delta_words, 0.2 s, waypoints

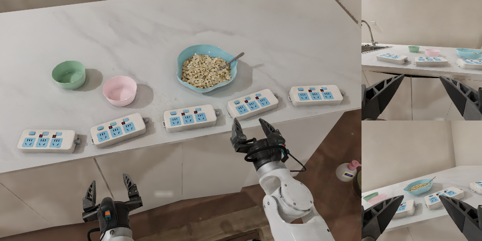R 194 677 483, -22 5 97, 94 27 20, 76. L -194 744 328, -27 18 95, 96 -3 28, 76. Camera 791, 0 81 58, 100 0 0

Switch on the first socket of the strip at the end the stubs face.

R right 10 down 2 away 7 tipnear 2 tipright 1 close 40
